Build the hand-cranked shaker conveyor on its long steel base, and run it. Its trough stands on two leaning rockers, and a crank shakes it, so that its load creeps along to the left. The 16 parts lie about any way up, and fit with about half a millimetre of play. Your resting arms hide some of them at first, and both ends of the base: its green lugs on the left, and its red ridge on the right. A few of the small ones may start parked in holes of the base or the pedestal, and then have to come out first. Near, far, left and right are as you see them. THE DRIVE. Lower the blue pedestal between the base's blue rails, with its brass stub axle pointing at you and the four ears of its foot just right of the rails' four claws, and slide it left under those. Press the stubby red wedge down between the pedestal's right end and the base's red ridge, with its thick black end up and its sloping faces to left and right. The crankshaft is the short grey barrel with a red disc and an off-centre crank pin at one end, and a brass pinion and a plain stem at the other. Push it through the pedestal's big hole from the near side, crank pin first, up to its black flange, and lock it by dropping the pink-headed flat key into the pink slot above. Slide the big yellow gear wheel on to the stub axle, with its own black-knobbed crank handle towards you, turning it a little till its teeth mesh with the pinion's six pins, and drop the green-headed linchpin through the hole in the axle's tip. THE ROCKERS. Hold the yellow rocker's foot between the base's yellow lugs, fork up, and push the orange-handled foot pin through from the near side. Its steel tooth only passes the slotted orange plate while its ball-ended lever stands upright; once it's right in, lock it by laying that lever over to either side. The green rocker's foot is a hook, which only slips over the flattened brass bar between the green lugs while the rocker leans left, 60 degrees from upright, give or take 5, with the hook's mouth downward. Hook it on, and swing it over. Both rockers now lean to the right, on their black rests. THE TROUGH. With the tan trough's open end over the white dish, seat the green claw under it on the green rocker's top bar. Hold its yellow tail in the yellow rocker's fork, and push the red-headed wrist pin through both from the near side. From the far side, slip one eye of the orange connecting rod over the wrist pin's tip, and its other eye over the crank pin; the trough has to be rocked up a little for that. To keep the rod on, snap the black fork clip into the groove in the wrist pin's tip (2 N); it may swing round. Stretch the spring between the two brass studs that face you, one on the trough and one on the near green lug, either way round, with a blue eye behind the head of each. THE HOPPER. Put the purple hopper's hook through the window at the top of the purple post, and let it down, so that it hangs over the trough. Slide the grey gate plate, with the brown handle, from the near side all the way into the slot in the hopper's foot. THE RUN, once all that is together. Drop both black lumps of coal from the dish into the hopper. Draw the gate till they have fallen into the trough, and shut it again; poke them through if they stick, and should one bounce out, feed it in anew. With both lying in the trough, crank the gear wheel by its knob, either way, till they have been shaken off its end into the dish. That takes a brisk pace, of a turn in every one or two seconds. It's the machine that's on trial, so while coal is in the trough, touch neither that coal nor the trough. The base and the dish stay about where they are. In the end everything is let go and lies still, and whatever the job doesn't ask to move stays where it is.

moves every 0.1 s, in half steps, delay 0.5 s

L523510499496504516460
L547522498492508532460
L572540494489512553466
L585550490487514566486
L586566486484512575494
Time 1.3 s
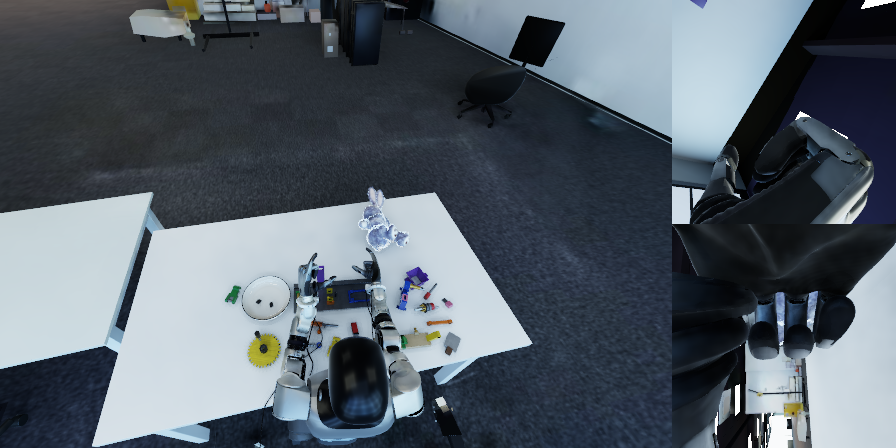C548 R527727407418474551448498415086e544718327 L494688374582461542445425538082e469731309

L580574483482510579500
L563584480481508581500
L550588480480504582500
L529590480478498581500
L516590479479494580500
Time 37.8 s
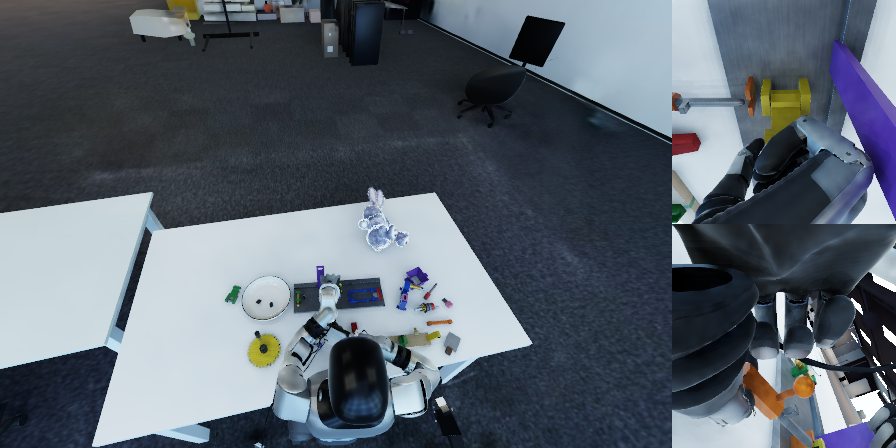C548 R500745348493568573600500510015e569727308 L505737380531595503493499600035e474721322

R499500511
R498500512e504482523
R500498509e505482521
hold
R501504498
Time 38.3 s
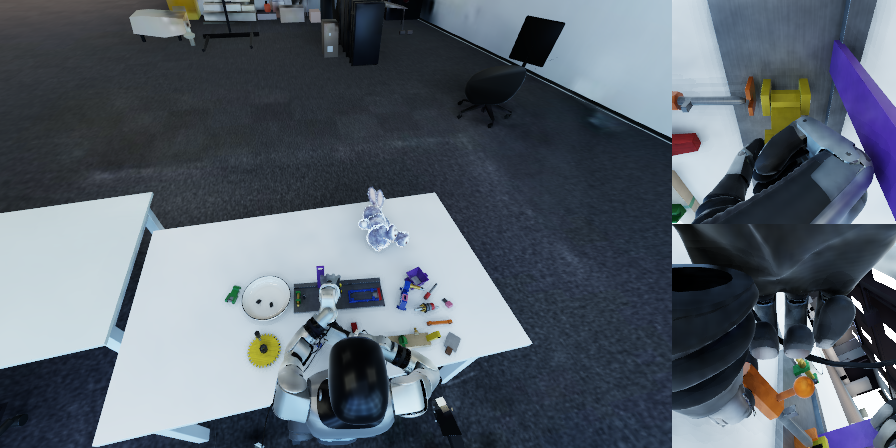C548 R500746348493569572600500509015e569727309 L505737380531595503493499600035e474721322

hold
hold
hold
R501500507
R499500513
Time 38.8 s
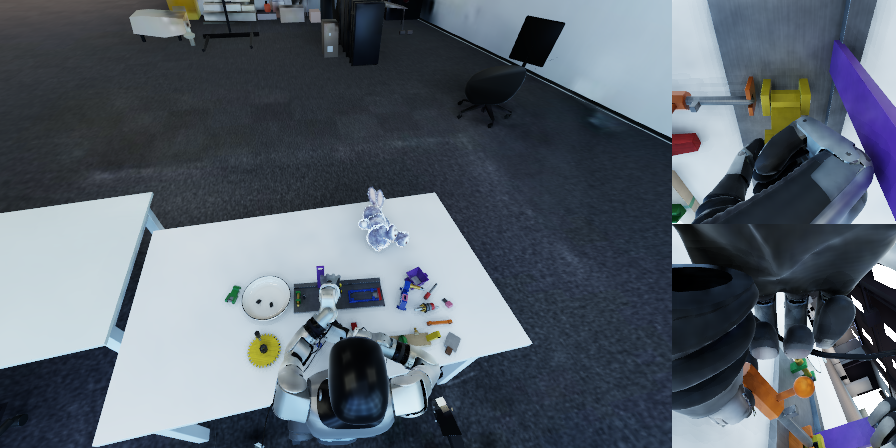C548 R500745350493569572600500509015e569725311 L505737380531595503493499600035e474721322

R498500515
R498500515
R498500515501502498490e500482521
R498500515e502478522
R498502515
R498502515
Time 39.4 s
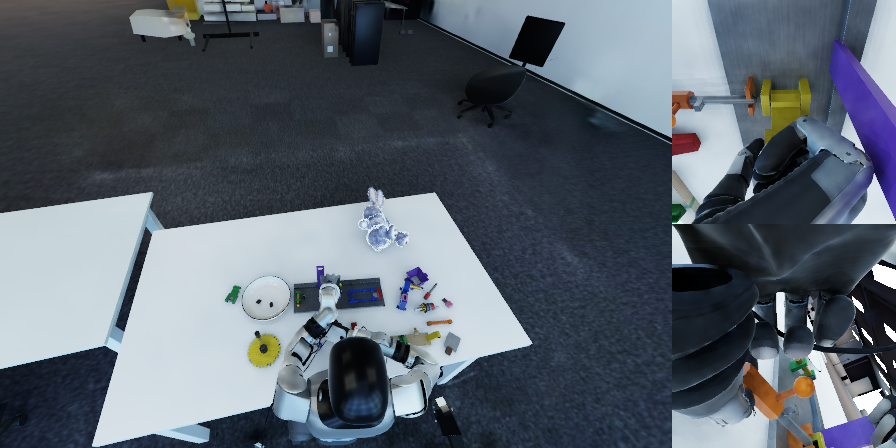C548 R500745351493569572600500510015e569724312 L505737380531595503493499600035e474721322

R498500515
R498500515
R499500518e498484517
R500500500
R500500500
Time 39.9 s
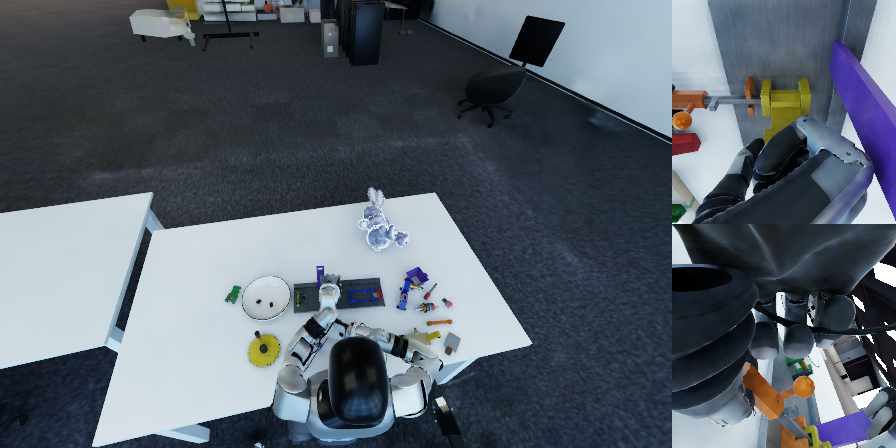C548 R500746355494569572600500509015e568721316 L505737380531595503493499600035e474721322

hold
hold
hold
Re498508495
R503498504503502499490
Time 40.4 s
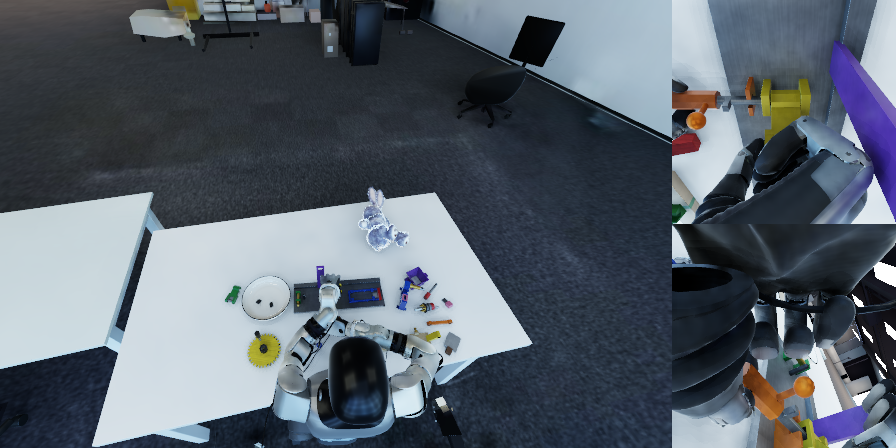C548 R499746356494569572600500509015e568720317 L505737380531595503493499600035e474721322

R503498506507504499490e501496503
R501498510507504499490e501488510
R501498514
R500498516
R500500500500500500490
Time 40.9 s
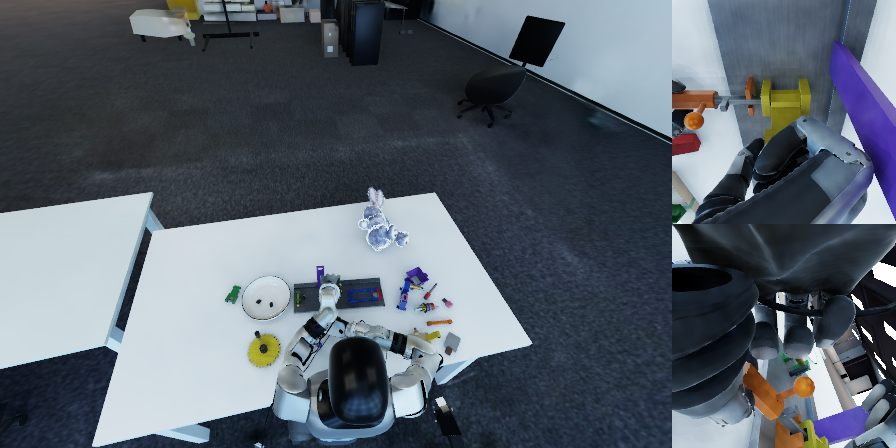C548 R499745356494570571600500508015e568720317 L505737380531595503493499600035e474721322

R500500500
hold
hold
R501496503497504501490
R501494503495506502490
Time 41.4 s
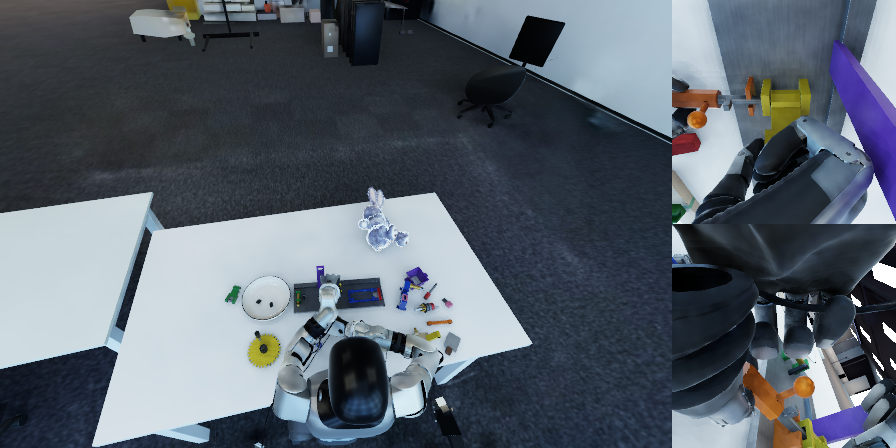C548 R499746357494568573600500508015e568719318 L505737380531595503493499600035e474721322

R501494507496506503490
R500496512
R499496518
R502496522e497486514
R500500500500500500490
R500500500
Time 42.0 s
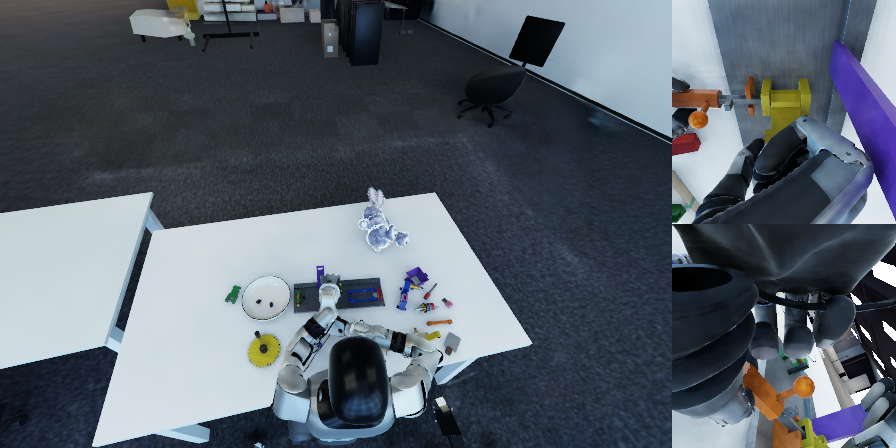C548 R499746357495570572600500507015e568718319 L505737380531595503493499600035e474721322

hold
hold
hold
hold
L500500500500500500518
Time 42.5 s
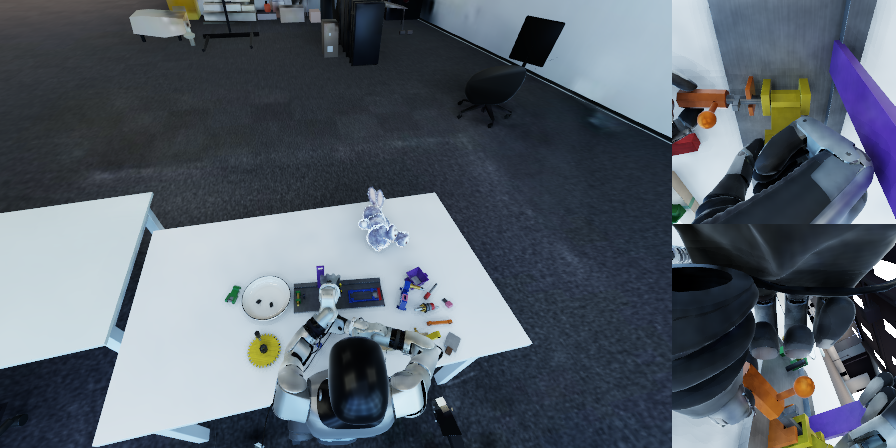C548 R499746358495569572600499507015e568717320 L505737380531595504493498600035e474721322

L500500500500500500518
L500500500500500500515
L498502499500500500505
L499500497
L500500500
hold
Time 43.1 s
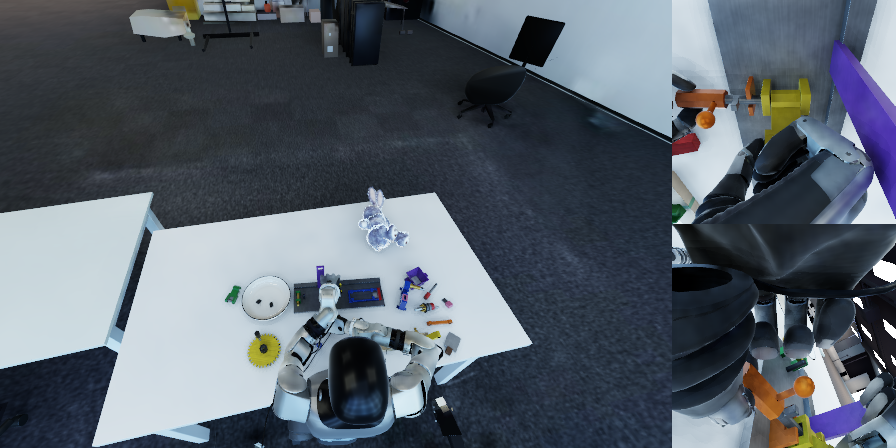C548 R499746358495570572600500507015e568717320 L505737380531595504493498600042e474721322

hold
hold
hold
hold
hold
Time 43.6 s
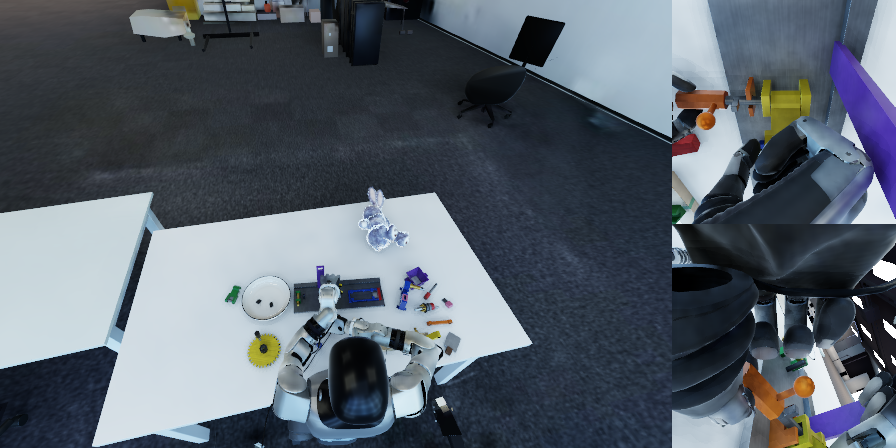C548 R499745359495570572600500507015e568717320 L505737380531595504493498600045e475720322

L509488500
L518476501
L528464499
L532458500
L530442499509506509500
L528428495516512516500
L509414496523510524500
L495404497527508526500
L455402507526494528500
L427404512525484525500
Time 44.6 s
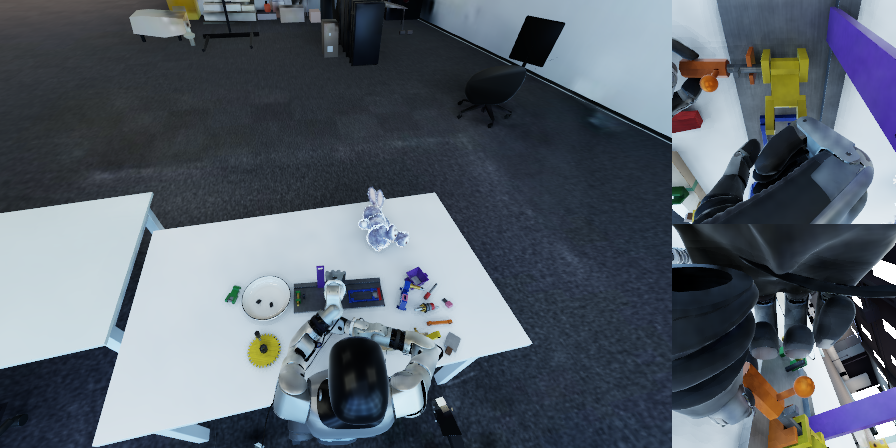C548 R499745359495570572600500507015e568717320 L511728380530595505495496600045e477715325

L393416516520472518500
L378428515517464511500
L372454509509462500500
L378474506504464493500
L402508499495472484500
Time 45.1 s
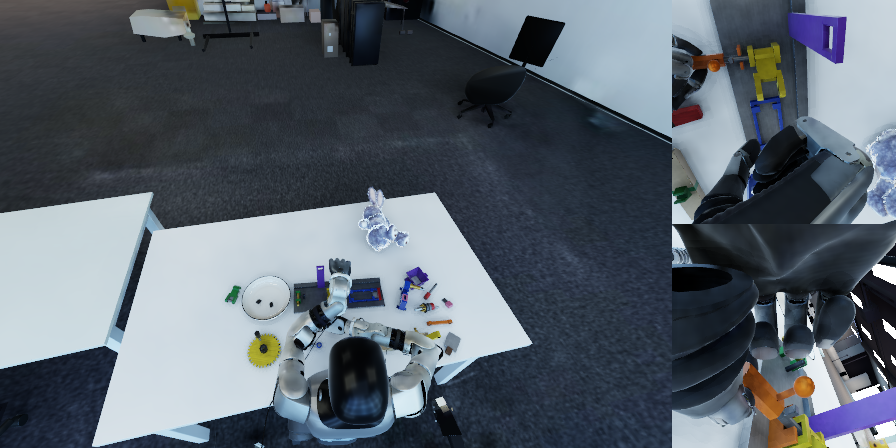C548 R499745359495570572600500507015e568717320 L506707381511597523499477597045e474707330

L425530495491478479500
L461562488486488472500
L483578486483494468500
L507582483482500467500
L521574482482504470500
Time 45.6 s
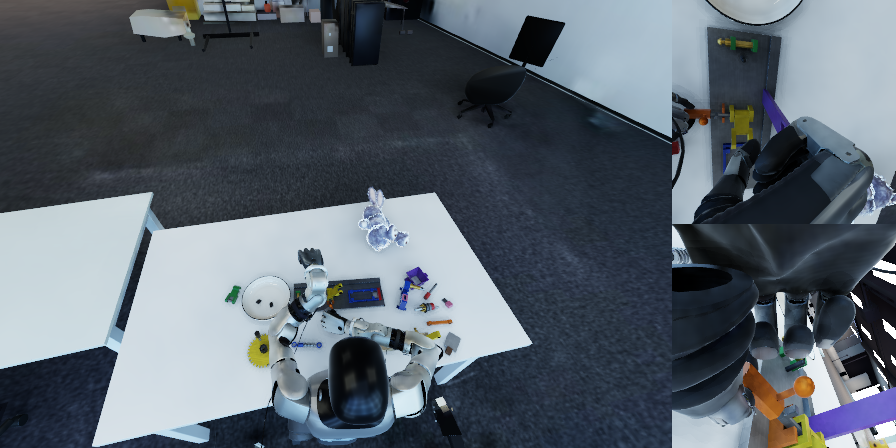C548 R499745359495570572600500507015e568717320 L480699383501595530475471593045e463703329

L526560482487504474500
L525548484488504480500
L514524492493502487500e497508494
L504508497497500494500e494498499
hold
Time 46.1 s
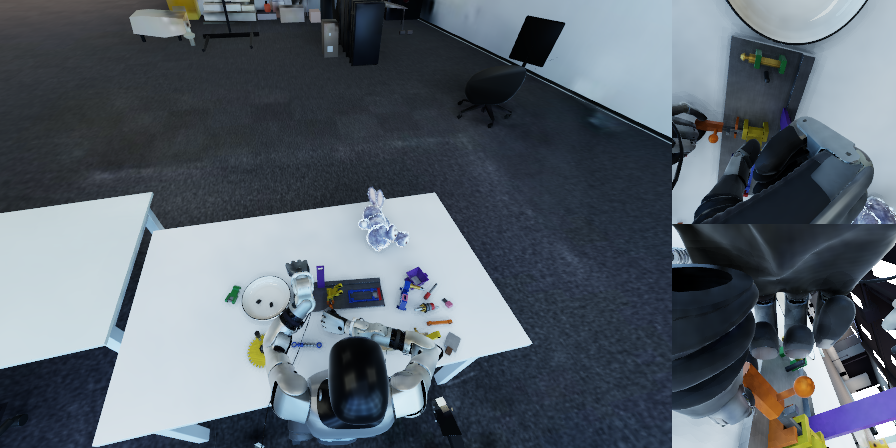C548 R499745359495570572600500507015e568717320 L477717380520597516468491594045e459711325

hold
hold
hold
R501500503
R501500507
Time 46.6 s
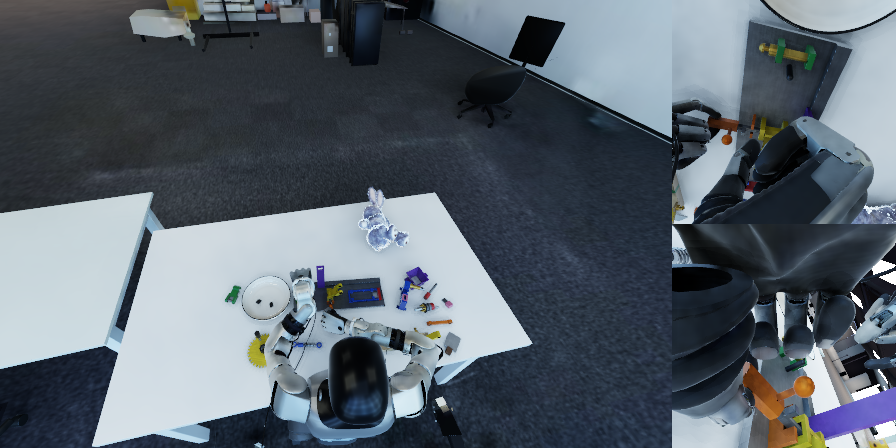C548 R499745359495570572600500507015e568717320 L480723378528595510469499595045e460715323

R500500512
R500498516
R500498512
R501498514503498499490
R500498516
R501498514e498484512
R501498514e498484512
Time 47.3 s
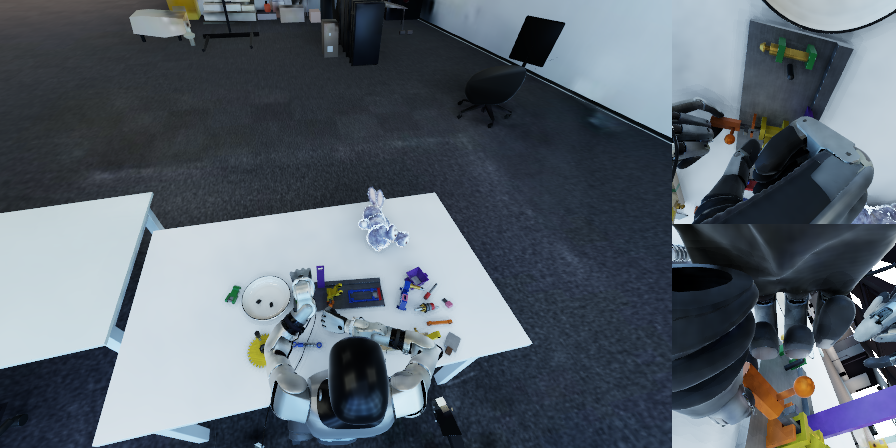C548 R499746360495570572600500507015e567717320 L480723378528595510469499595045e460715323

R500500500
R500500500500500500490
hold
hold
hold
